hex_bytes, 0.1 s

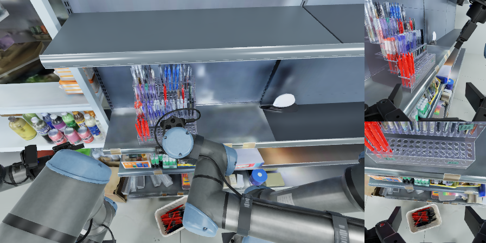R -33 667 386, -6 89 45, 99 -1 14, 87. L -367 641 351, 87 18 46, 47 0 -88, 88. Camera 1525, -1 78 62, 100 1 0

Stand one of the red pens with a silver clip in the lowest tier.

7D47C980480080080000E800800800800800800000
